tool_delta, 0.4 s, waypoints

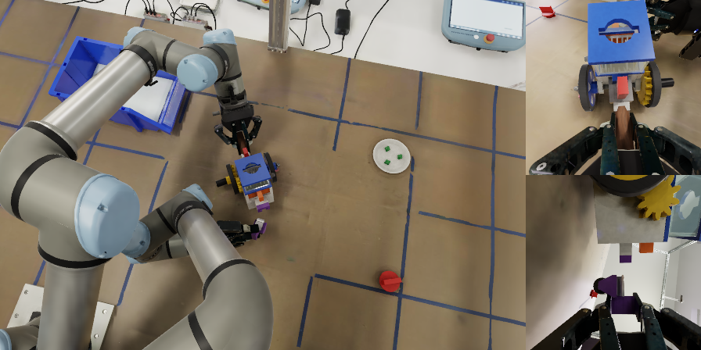R -20 884 132, 99 0 15, -4 -97 26, 34. L -54 911 372, 16 77 -62, -97 1 -25, 23. Camera 972, 0 95 31, 100 0 0

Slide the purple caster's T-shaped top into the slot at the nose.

R492501500500500500474 L500500500500500500477
